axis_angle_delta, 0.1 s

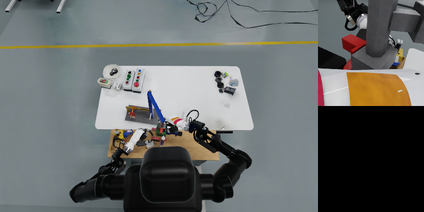R 331 -1 221, -38 84 -38, 88 46 13, 20, tips -70 114 181, -80 164 200, -69 120 144, -87 119 134, -108 124 126. L 283 59 181, -6 -100 -8, 100 -6 2, 26, tips -1 142 170, 5 192 183, 17 144 132, 32 153 122, 53 161 116. Camera -15 8 1237, 44 1 -90, 1 -100 -1

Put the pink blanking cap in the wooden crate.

right position: 0.0 0.0 0.0; rotation: -0.15 -0.36 -0.92 0.1; gripper: 0.4; thumb: 0.0 0.0 0.0; index: 0.0 0.0 0.0
left position: -0.1 0.5 0.0; rotation: 0.91 0.01 -0.41 0.2; gripper: 3.2; thumb: 0.0 0.0 0.0; index: 0.0 0.0 0.0
